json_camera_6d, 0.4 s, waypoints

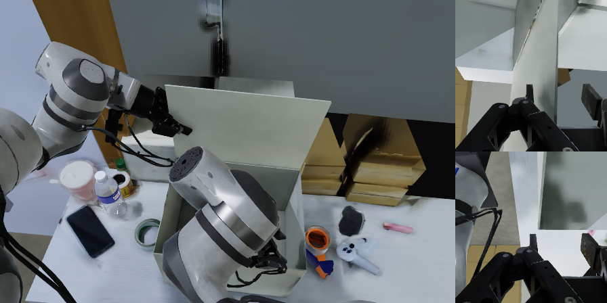R 116 212 698, 53 57 63, 9 -78 62, 50. L -105 -74 823, 75 33 58, -14 -78 61, 56. Camera 996, 4 -61 -79
{"right": {"position": [0.116, 0.212, 0.698], "rotation": [-0.846, 0.270, 0.460, 0.090, -0.778, 0.622], "gripper": 0.050}, "left": {"position": [-0.105, -0.074, 0.823], "rotation": [-0.652, 0.538, 0.534, -0.139, -0.777, 0.614], "gripper": 0.056}}

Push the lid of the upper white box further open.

{"right": {"position": [0.171, 0.190, 0.671], "rotation": [-0.845, 0.272, 0.460, 0.089, -0.777, 0.623], "gripper": 0.050}, "left": {"position": [-0.103, -0.147, 0.813], "rotation": [-0.636, 0.612, 0.470, -0.296, -0.756, 0.584], "gripper": 0.055}}
